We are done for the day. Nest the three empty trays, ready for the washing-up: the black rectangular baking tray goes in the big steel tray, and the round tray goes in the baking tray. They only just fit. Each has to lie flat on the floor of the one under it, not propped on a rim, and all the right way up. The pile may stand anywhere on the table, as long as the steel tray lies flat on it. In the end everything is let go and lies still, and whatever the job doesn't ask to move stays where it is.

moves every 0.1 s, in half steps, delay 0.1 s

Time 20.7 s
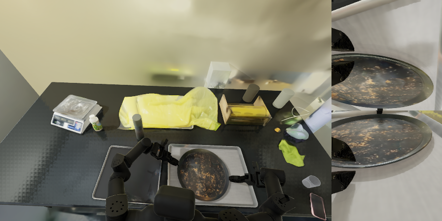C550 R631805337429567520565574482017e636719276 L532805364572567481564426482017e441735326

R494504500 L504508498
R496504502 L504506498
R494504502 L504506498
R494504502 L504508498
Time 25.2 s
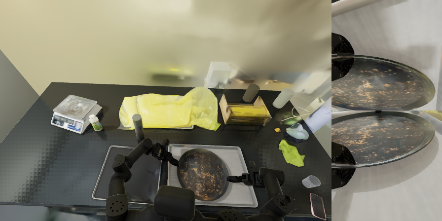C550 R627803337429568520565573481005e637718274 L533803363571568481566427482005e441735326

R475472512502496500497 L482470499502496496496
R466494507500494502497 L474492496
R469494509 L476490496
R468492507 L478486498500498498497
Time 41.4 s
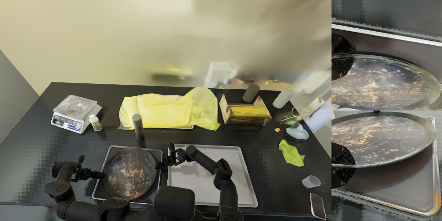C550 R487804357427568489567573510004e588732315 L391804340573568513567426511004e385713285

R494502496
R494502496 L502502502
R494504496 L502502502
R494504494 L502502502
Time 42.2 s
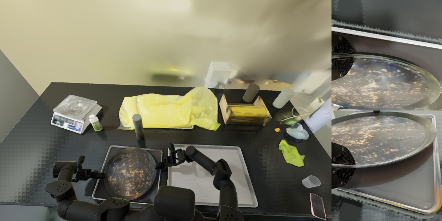C550 R487806357427568489567573510004e587732315 L391805340573568513567426511004e386714286

R494504496 L502504502
R494504494
R492504495 L502502502
R492504497 L502502502
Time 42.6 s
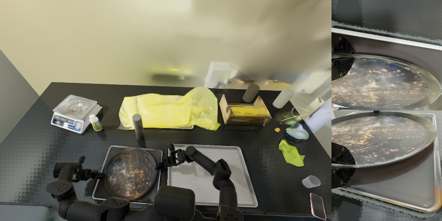C550 R487807357427568489567573510004e587732315 L391806340573568513567426511004e386715286

R494502496 L502502502
R494502494 L502502502
R494504494 L502504502
R494504496e494494504 L502504502
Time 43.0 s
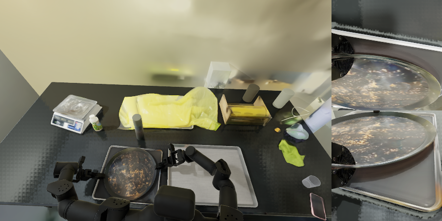C550 R487807357427568489567573510004e587732315 L391807340573568513567426511004e386715287

R494502496e494494506 L502502502
R494502496 L502502504
R494504496 L502502502
R494506496 L504504502
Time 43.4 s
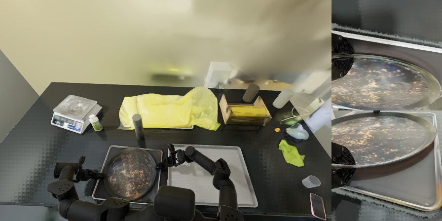C550 R487808357427567489567574510004e587732316 L391808340573567513566426511004e386716287

R496506494 L504506502
R500500500 L500500500
hold
hold
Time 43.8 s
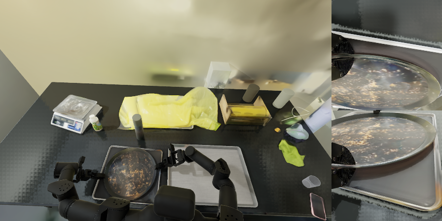C550 R487808357427567489567574510004e586732316 L391808341573567513566426511004e387716287

hold
hold
R500498498500500500514 L498498500500500500514
R500496500500500500507 L498496500500500500507
R514484503500500500507 L484484497500500500507
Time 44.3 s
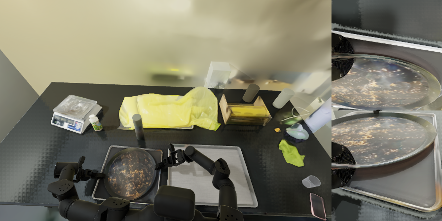C550 R486807357427567489566574510011e587731316 L391807341574566513566425511011e386715287

R533478505 L467476495
R541440513502502500508 L457440495500498504508
R543410515502502500507 L455408494500496504507
R527440512502502500505 L468438497500498502505
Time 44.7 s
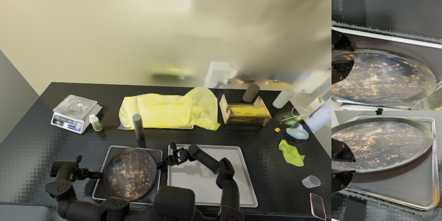C550 R491799357427567488566574510016e592729315 L386799340574566513565425511015e386713286

R513484509 L486482501
R506504500
R508506503 L492500497
R510506503 L492500497
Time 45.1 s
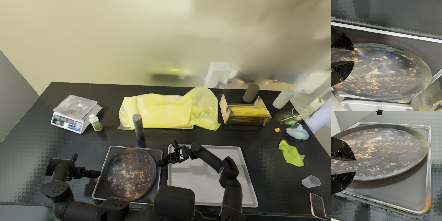C550 R493793358426567489566575510018e595726315 L384793340574566513565425511018e384709285

R508506503 L492502497
R504504502 L494500496
L496500498
hold
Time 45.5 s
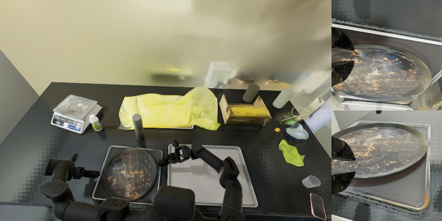C550 R494794358427567489566574510019e596726315 L383793339573567513566426511018e384709285

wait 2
R499498490500502494505 L499500512501502508505
R500496478499504486505 L500498524501504514505
R497494468499502486500 L503488534503506514500
R495494468499502486500 L501488534503504514500
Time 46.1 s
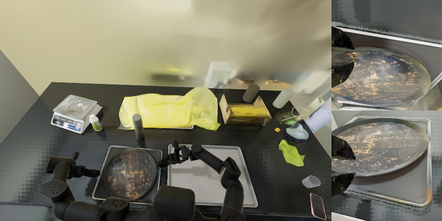C550 R494793356431572491572569508022e598726314 L383794342568572512571431511021e384708285

R496496476499500490500 L504492526503504510500
R496496474499500490500 L504494524503504510500
R500498476499504486500 L502496528503504514500
R498494470499502486500 L503494534503506516500
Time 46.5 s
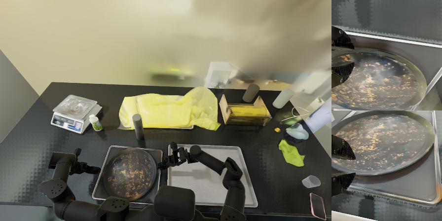C550 R494793351439579492579561505023e600726313 L383793347561579511579439508022e385708287

R498494470499502486500 L503494536503506516500
R496494480499500490500 L506494528503504508500
R496496478499500490500 L504496526503504508500
R496500476501502486500 L500500528501504514500
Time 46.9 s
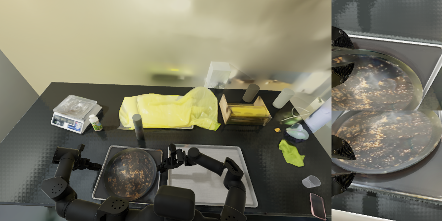C550 R494793347446584492584554503023e601726313 L383793352554583509583445505022e385708289

R493498468499502486500 L503498534503504516500
R493498468499502486500 L505498536503506514500
R494498478499500492500 L506496524503504508500
R494498476499500492500 L506500524503504510500
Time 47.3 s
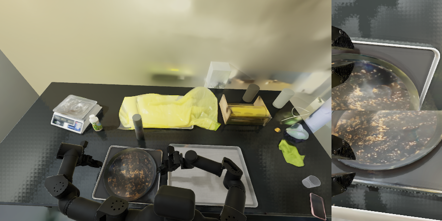C550 R494794342455589492589545500023e600726313 L382793357545589508589454502022e387709292

R498502476499504486500 L500502526503504514500
R493502468499502486500 L505502534503506514500
R493502468499500486500 L503502534501504514500
R494502478499500490500 L504500526503502510500
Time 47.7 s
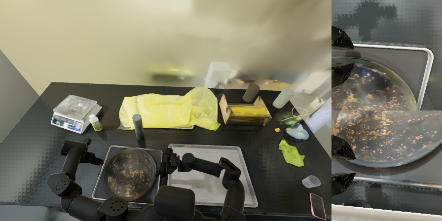C550 R494795338464593493593536497023e598726314 L382794362536593508593464499022e388709295

R492502481499500492500 L502502522503504510500
R498504478499502488500 L500504522501504510500
R496504474499502488500 L506506526501504510500
R494504476499500490500 L502506522501502510500
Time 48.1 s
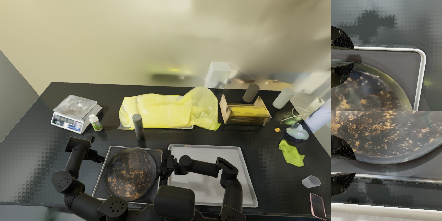C550 R494796334472596493596528495023e595727315 L382795367529595508596471497022e390711298

R494504480499500492500 L499504518501502510500
R495504482499500492500 L499502518503502508500
R497502486 L501500516502502506500e503490508
R497502486500500496500e493484511 L501500514502502506500e503488510
